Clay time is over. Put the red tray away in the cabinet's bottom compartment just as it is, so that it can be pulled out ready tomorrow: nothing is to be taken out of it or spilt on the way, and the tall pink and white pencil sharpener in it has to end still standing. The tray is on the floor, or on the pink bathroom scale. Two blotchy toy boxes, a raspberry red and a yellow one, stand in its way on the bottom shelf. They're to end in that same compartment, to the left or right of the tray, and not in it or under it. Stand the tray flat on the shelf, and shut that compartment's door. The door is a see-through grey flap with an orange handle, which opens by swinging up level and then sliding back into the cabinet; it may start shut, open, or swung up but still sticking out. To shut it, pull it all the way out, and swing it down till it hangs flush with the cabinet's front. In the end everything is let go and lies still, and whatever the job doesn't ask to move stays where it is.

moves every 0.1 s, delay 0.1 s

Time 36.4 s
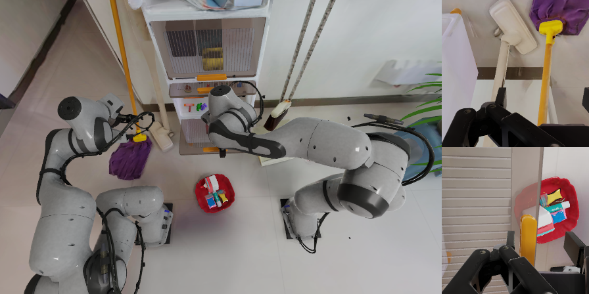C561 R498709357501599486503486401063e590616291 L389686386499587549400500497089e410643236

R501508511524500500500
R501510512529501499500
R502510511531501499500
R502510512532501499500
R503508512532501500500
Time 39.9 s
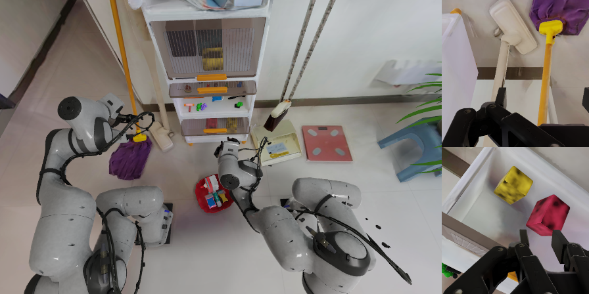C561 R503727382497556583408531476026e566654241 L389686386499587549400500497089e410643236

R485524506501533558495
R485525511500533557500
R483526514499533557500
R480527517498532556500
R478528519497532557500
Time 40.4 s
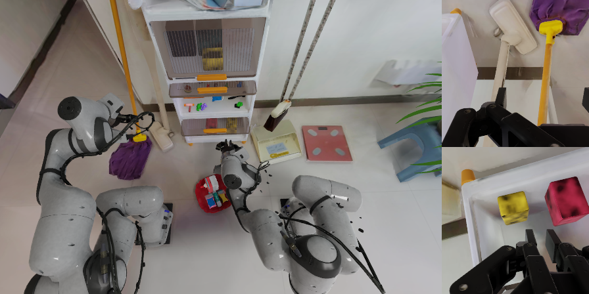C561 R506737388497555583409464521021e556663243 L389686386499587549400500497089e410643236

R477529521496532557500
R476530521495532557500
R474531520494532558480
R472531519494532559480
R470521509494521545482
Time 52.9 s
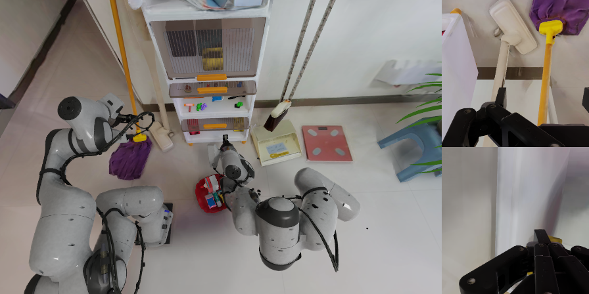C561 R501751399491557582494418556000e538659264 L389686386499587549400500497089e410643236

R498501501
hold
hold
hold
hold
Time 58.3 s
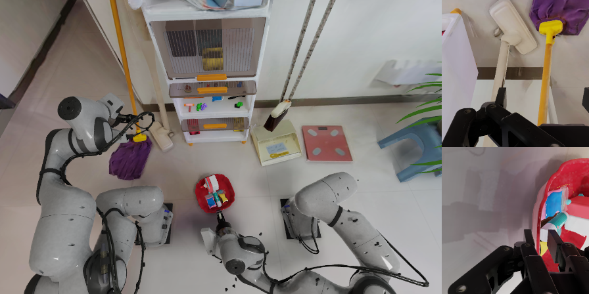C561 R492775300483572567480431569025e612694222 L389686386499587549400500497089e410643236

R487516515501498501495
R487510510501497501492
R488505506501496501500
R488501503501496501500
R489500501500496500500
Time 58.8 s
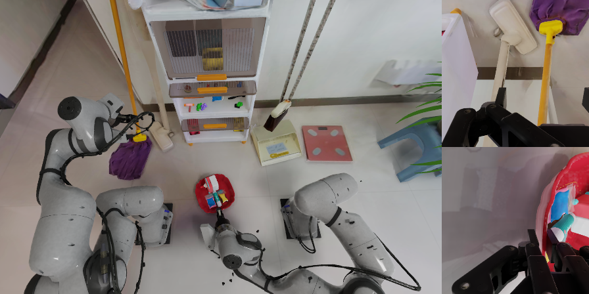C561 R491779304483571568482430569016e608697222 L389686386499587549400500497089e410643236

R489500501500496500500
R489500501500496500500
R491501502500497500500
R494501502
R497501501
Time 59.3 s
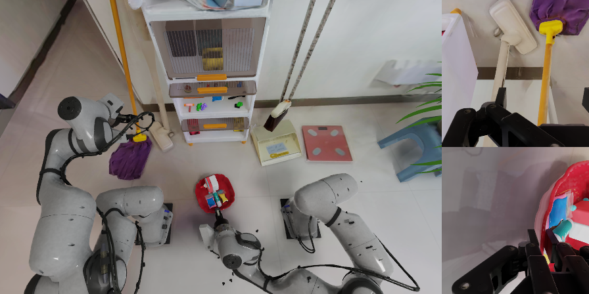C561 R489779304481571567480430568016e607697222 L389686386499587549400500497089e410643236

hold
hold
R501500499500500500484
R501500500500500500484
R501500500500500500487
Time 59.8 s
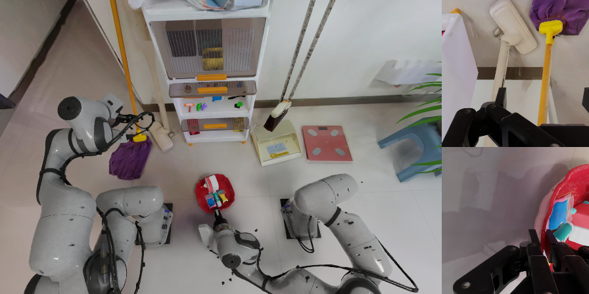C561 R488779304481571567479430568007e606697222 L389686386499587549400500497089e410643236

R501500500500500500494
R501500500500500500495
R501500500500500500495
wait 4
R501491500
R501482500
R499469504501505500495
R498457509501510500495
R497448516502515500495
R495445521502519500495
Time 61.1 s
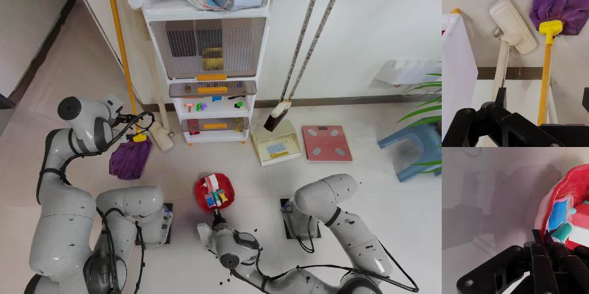C561 R487772305484572567482431570006e604696221 L389686386499587549400500497089e410643236

R495451530503520501495
R494456537503520501495
R495468545504517500495
R498476549504513500495
R500484550504510500495
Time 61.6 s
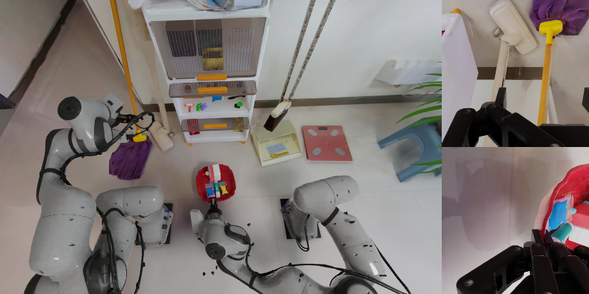C561 R485761317496573569496431572006e594693222 L389686386499587549400500497089e410643236

R501486550504507499495
R499487550504505499495
R498488551504503500495
R498490551503503500495
R498492552503502500495
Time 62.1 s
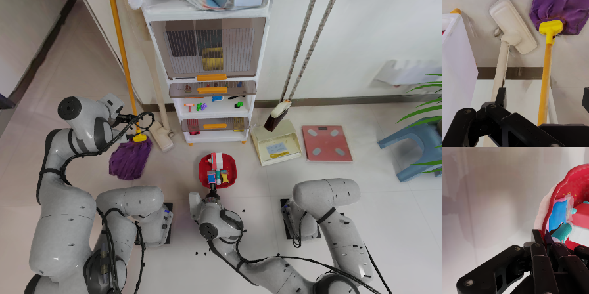C561 R486760334502572570501430572006e582693223 L389686386499587549400500497089e410643236

R499493552503502500495
R499493552503502500495e462493514
R498493551502502500495e461491516
R497494549501502501495
R496495533
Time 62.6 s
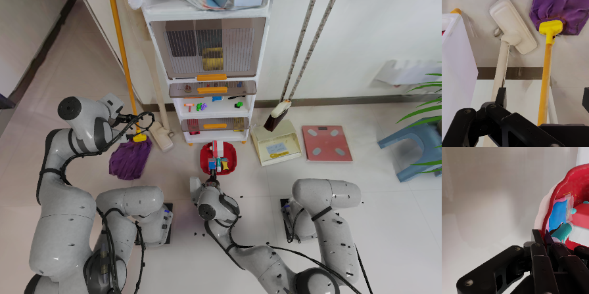C561 R486760353505570572503428570006e570694227 L389686386499587549400500497089e410643236

R495495519
R494495506
R494495499
R495495497
R496494499
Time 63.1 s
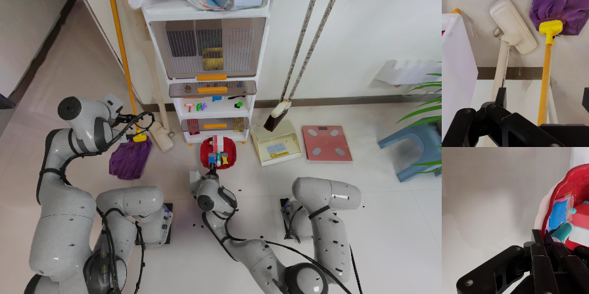C561 R485760357505570571504428570006e564693229 L389686386499587549400500497089e410643236

R498494499
R500495500
R501495501
R502495503
R503495503
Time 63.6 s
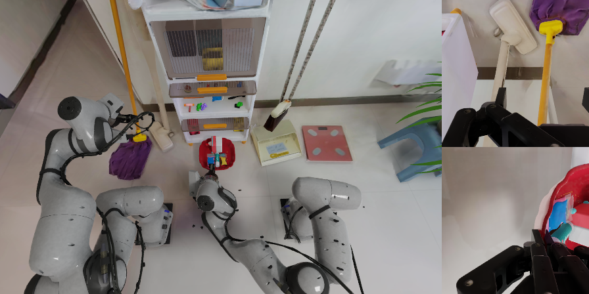C561 R484760356504571570505429571006e564691229 L389686386499587549400500497089e410643236

R503496503
R502498502
hold
hold
hold
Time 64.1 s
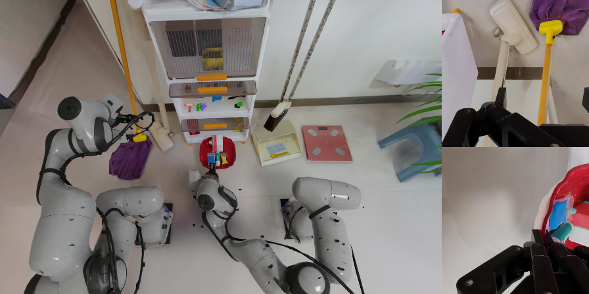C561 R485759357504570571504429570006e563691229 L389686386499587549400500497089e410643236

hold
R498502513
R497503525501499499495
R495505537
R493508543e462494525
R491511544500499501495e460492528
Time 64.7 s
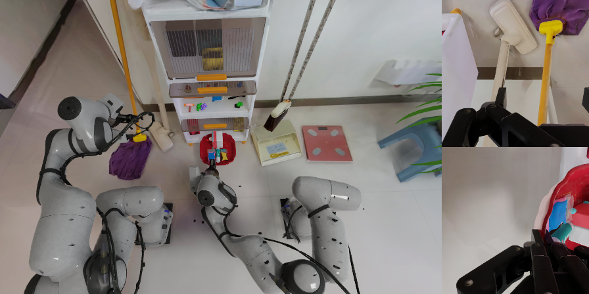C561 R485757366505568573503427568006e558690233 L389686386499587549400500497089e410643236

R490513542
R491512538499498501495
R491511535
R491511534
R492511534499499502495
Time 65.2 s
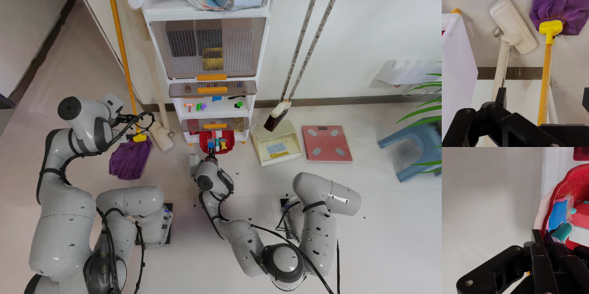C561 R484758383506567574501426567006e545688242 L389686386499587549400500497089e410643236

R492511535499499502495
R492511535499499503495e473498531
R492512536499499503495
R492512536499499503495
R492512536498499503495
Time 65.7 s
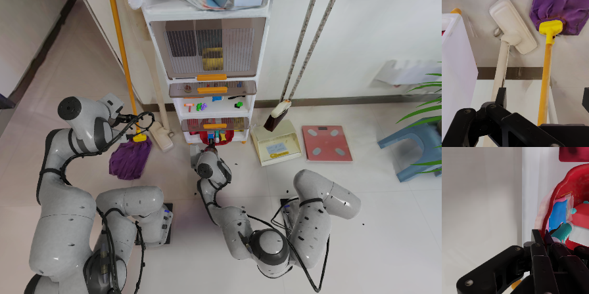C561 R484759398506566575501425566006e535688252 L389686386499587549400500497089e410643236

R491511535498499503495
R491511535498499503495
R490512534499498503495
R491513530499498503495
R492514527498499503495
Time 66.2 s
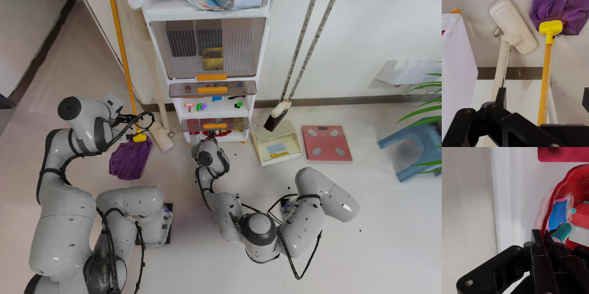C561 R484759412506566575501425566006e528688263 L389686386499587549400500497089e410643236

R492517517497499503495
R491519509497499503495
R490517502497499503495
R491515497498499503495
R491513495498499503514
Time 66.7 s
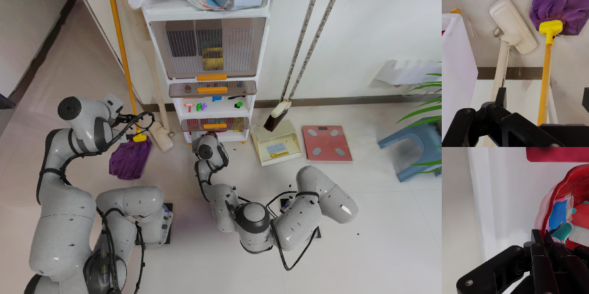C561 R484761418506567574502426567006e524688270 L389686386499587549400500497089e410643236

R492511495498499503511
R493511495498499503511
R494513495498499503500
R495514494497500502500
R497512495
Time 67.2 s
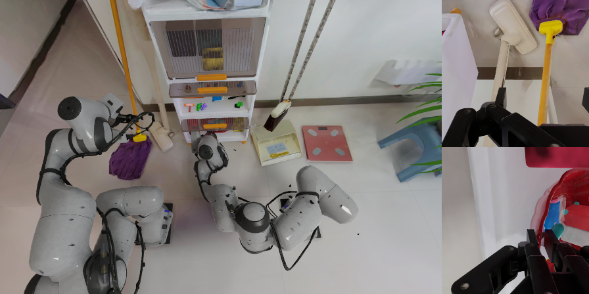C561 R482762418504567574502426567017e524688270 L389686386499587549400500497089e410643236

R498509497
R500505499
R500505499
R500505499
R500504498
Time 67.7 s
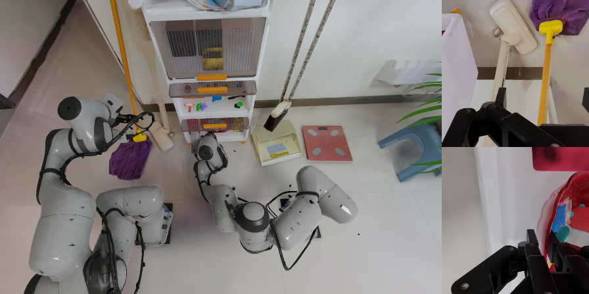C561 R482763418503567574503426567018e524688270 L389686386499587549400500497089e410643236

R500499495
R499494491
R499491487499500499509
R499489483499500499509
R500489484499500499507
R503491486
R507491491
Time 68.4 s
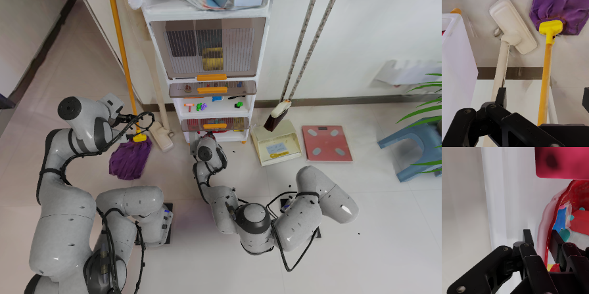C561 R480762415502568573502427568027e525688269 L389686386499587549400500497089e410643236

R508492494
R508492494
R508492494
R507492495
R505492497
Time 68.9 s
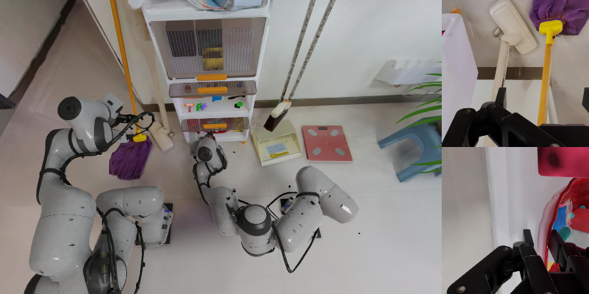C561 R481762413503569573502427569027e526687267 L389686386499587549400500497089e410643236

R503494499
R502496501
R501499503
R499500503
R498500502
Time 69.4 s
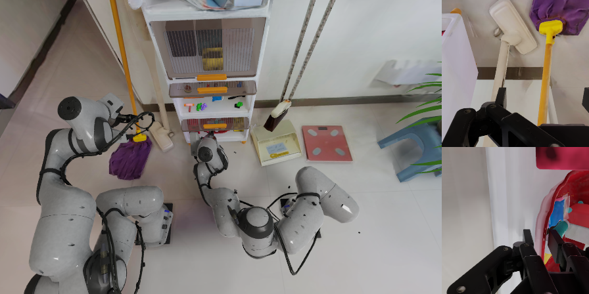C561 R482760413504568573502427568027e526686266 L389686386499587549400500497089e410643236

R498500502
R498500502
R498500502
R498500502
R498500502
R498500502
R498500502
R498500489501500500510
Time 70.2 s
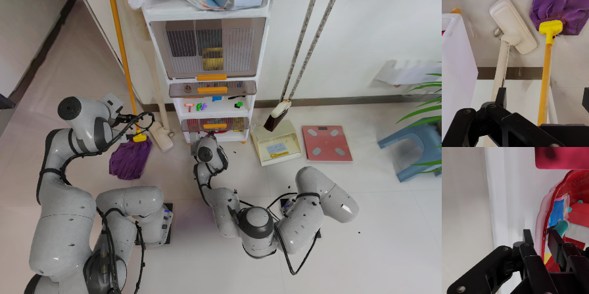C561 R482760413504568573503427568027e527686265 L389686386499587549400500497089e410643236

R498499476501500500510
R508494456500498500511
R521489440500497500500
R533483430499496500500
R539479425498496500500
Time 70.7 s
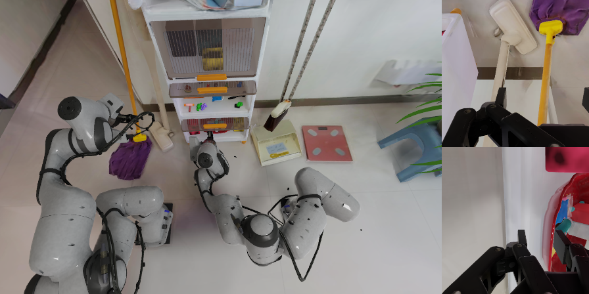C561 R483758401502567574500426567039e534685256 L389686386499587549400500497089e410643236

R538466432499496501500
R536456441499497501500
R530443459500498501500
R524436474501499501500
R518431487502500500512
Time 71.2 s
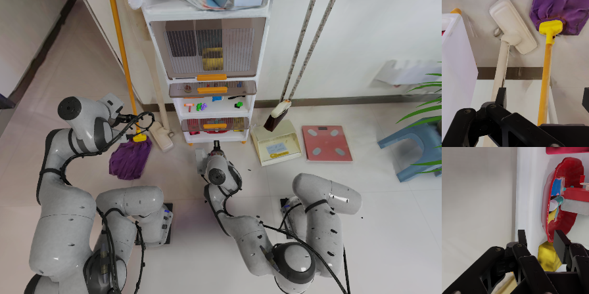C561 R492740382498566575497425566039e552678238 L389686386499587549400500497089e410643236

R513431495503501500512e526497483
R510431500504501500515
R508432504505501500506
R507446516504500499505
R505459527503499498500
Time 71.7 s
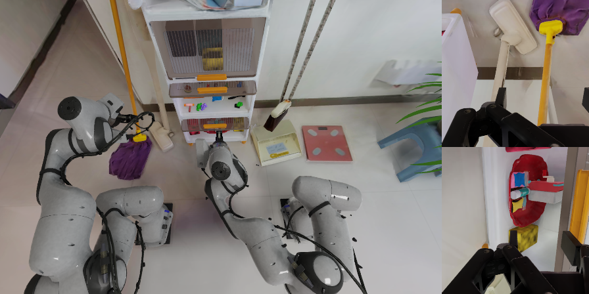C561 R494715383497563578500422563057e559673235 L389686386499587549400500497089e410643236

R503477523502499497500
R501489517501499497500
R499495508501499497500
R497498501500498497500
R497499498500497498500
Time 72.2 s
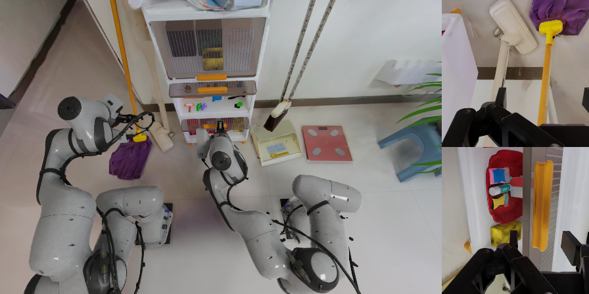C561 R495709389499562579501421562057e556672238 L389686386499587549400500497089e410643236

R497499497500497498500
R499500498
R499500498
hold
hold
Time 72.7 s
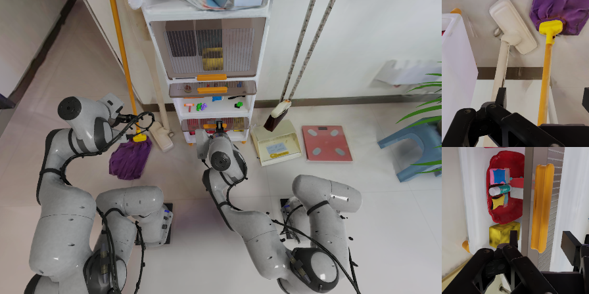C561 R495709389498562579497421561057e556672238 L389686386499587549400500497089e410643236

hold
hold
hold
hold
R502500500
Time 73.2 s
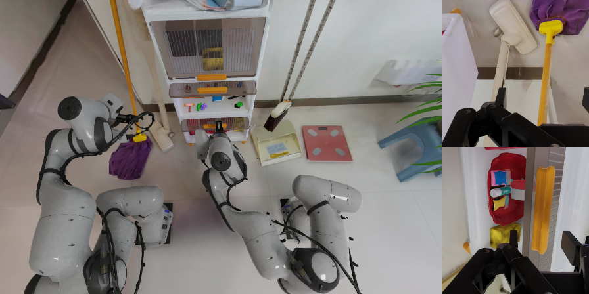C561 R494709388497562578498421562057e556673238 L389686386499587549400500497089e410643236

R503506509
R503512517
R503519525
R502522532
R499517527
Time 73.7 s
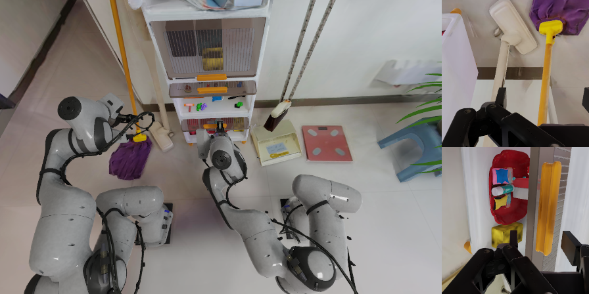C561 R496713392499562578498422562057e554673239 L389686386499587549400500497089e410643236

R495510518
R491504509
R489502504500498502500
R489502503500498502500
R491502503
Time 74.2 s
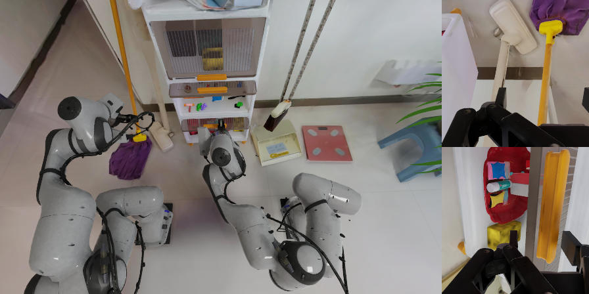C561 R497715396500561579497421561057e550673242 L389686386499587549400500497089e410643236

R493502503
R496502503
R498501503
R499501502500500500460
R500500501500500500460
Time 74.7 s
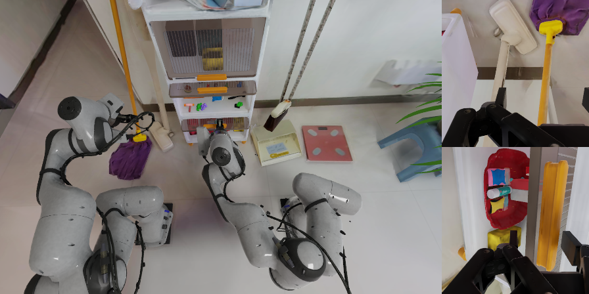C561 R495716397498562579498421562054e549671243 L389686386499587549400500497089e410643236

R500500500500500499460
R501500499500500499460
R501500499500500499466
R501500499500500499466
R501500499500500499466
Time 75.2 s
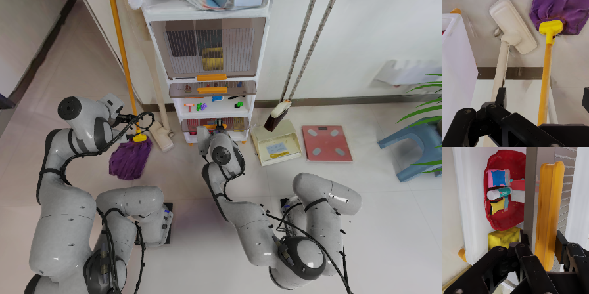C561 R495716397498562579499421562035e550670243 L389686386499587549400500497089e410643236

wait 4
R501500480
R500500461
R500500442498500500490
R500500429
R500500423498500500490
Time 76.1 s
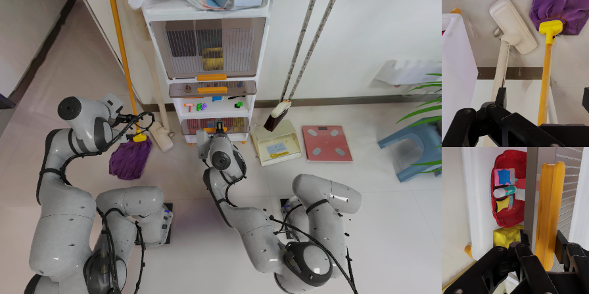C561 R495716387498563578497422563035e557672238 L389686386499587549400500497089e410643236

R500500423498500501490
R500499433
R500499444
R500499458
R500499469e526509490
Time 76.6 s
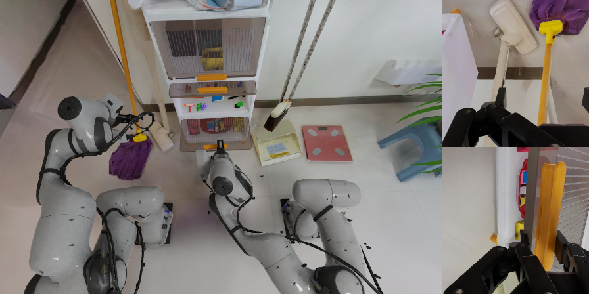C561 R496716365497563577496423563035e575679227 L389686386499587549400500497089e410643236

R501499477e519502494
R501498482
R501500485
R501501486
R501507486
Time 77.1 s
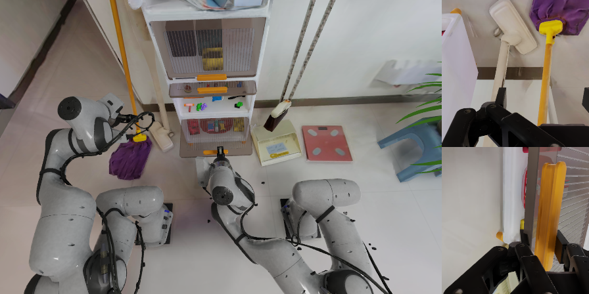C561 R496716360498563578496422563035e580681225 L389686386499587549400500497089e410643236

R501512486e511497498
R501529490e506497499
R501545493
R501561503496501502514
R501570511494501502506
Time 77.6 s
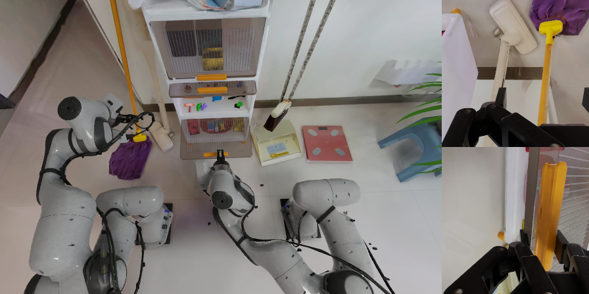C561 R496724359499561579495421561034e579681225 L389686386499587549400500497089e410643236

R501573520493502503507
R500569526494502504500
R499564532497502505500
R498560535499502505500
R498554540503501504500
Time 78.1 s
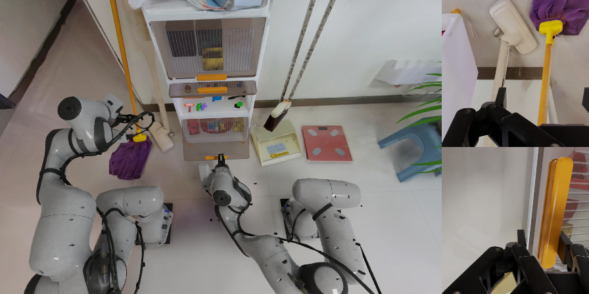C561 R496749368499562578495422562041e566683230 L389686386499587549400500497089e410643236

R498550544506501504500
R498542544508501503500
R498537543509501503500
R498530539508501502500
R498525536507500502500
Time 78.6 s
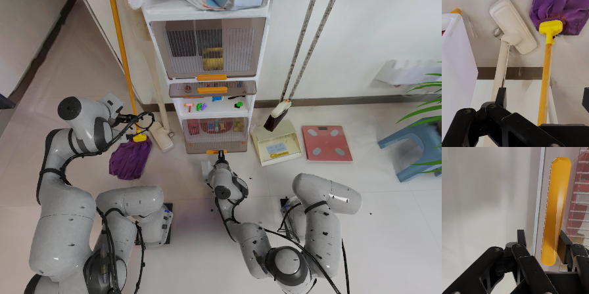C561 R496763384499555584497416555041e549689238 L389686386499587549400500497089e410643236

R498522533506500502500
R498519530504500502500
R498514521
R498509513
R498507506
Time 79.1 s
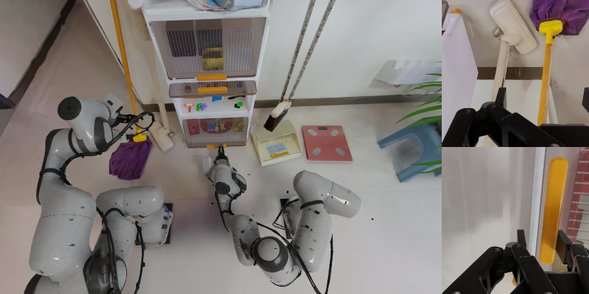C561 R496766393498550587497413550041e542696244 L389686386499587549400500497089e410643236

R498506502
R498506502
R498506502
R498506502
R498506501
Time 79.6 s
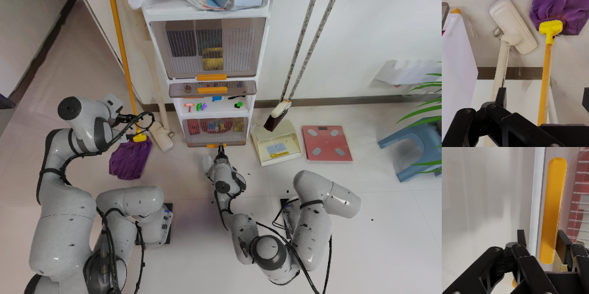C561 R496766394498550587498413550041e541696245 L389686386499587549400500497089e410643236

R498506501
R498505500
R498505500
R498505500
R498505499
R498505499
R498505499
R498508500
R498510500
R498511504
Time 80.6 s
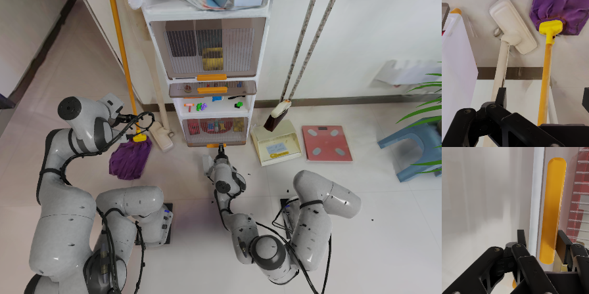C561 R496767394498550587498413549041e540697246 L389686386499587549400500497089e410643236

R498512509
R498513512
R498513515
R498513515
R498512514
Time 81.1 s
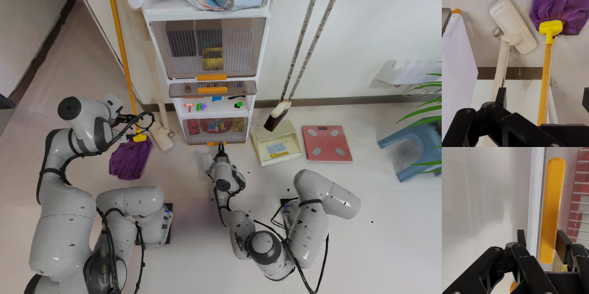C561 R496768399497548588498412548041e537698250 L389686386499587549400500497089e410643236

R498512512
R498511511
R498511506497500500500
R498510502497500500500
R498498498496500500500e496479507
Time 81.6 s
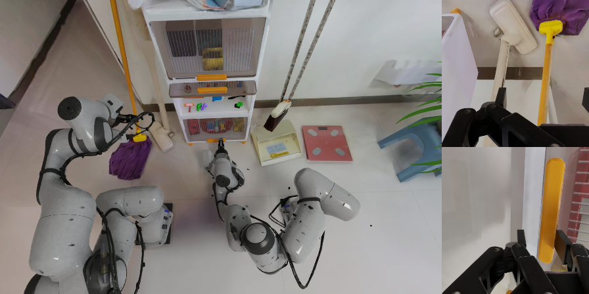C561 R495768405497547588498412547041e533697254 L389686386499587549400500497089e410643236

R498486496496500500500e500471502
R498480489496500500500
R498473483496501500500
R502464466497501500524
R508458450498502499524
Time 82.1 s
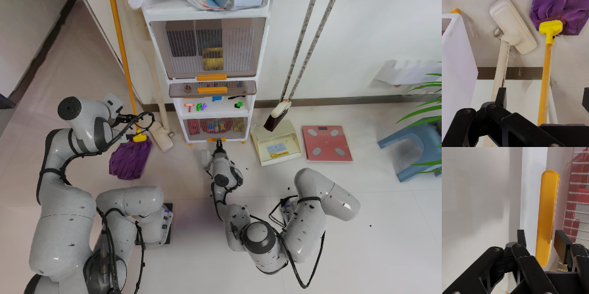C561 R491765401496549587498413549043e537695251 L389686386499587549400500497089e410643236

R513454436499503499540
R517452430500503500536
R520460452502504501528e560496450
R523468477503505501519
R524478500503506501510
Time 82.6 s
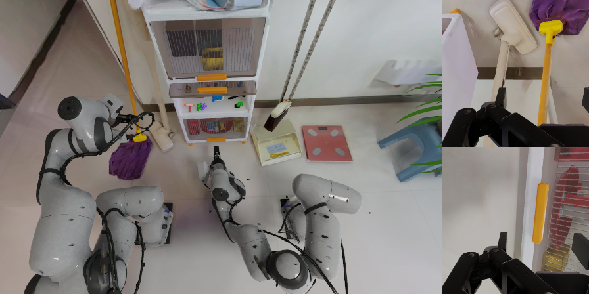C561 R490755378493552585494415552087e553692235 L389686386499587549400500497089e410643236

R522483512503507501500
R519484514502507501500
R515485511502506501500
R512487507502505501500
R507492502501503501500
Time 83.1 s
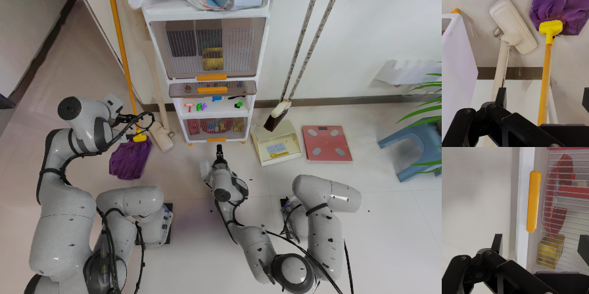C561 R494751381497551586497414551089e556691233 L389686386499587549400500497089e410643236

R504497499
R502499497
R500500497
R500500497
hold
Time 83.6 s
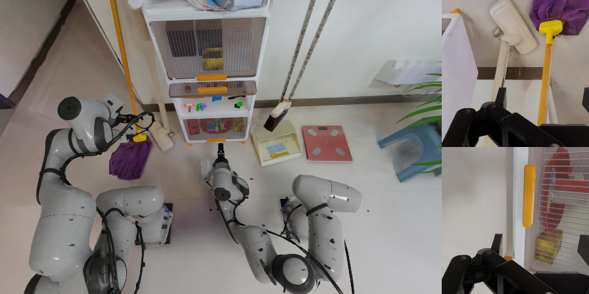C561 R495751381498550586499414550089e556691233 L389686386499587549400500497089e410643236

hold
hold
hold
hold
hold
